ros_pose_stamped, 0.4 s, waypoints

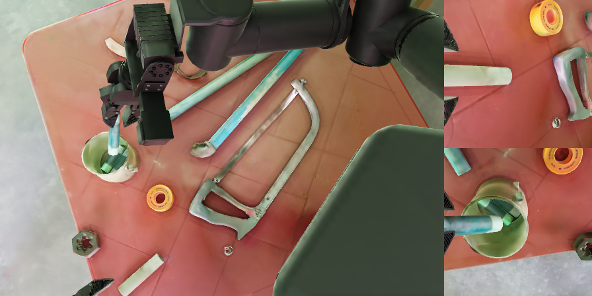R 485 12 183, 23 37 -90, 53 73 44, 21. L 276 264 56, -8 -70 -71, -99 12 0, 46. Camera 169 61 836, 18 -21 -96, -75 -66 0
right_pose: {position: {x: 0.4852, y: 0.0124, z: 0.1829}, orientation: {x: 0.296, y: 0.928, z: 0.219, w: 0.055}}
right_gripper: {position: 0.0206}
left_pose: {position: {x: 0.2759, y: 0.2635, z: 0.0556}, orientation: {x: 0.614, y: -0.691, z: 0.254, w: 0.284}}
left_gripper: {position: 0.0461}

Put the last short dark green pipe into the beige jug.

right_pose: {position: {x: 0.5056, y: 0.0440, z: 0.1594}, orientation: {x: 0.182, y: 0.966, z: 0.167, w: 0.083}}
right_gripper: {position: 0.0140}
left_pose: {position: {x: 0.2758, y: 0.2634, z: 0.0556}, orientation: {x: 0.614, y: -0.691, z: 0.253, w: 0.284}}
left_gripper: {position: 0.0460}
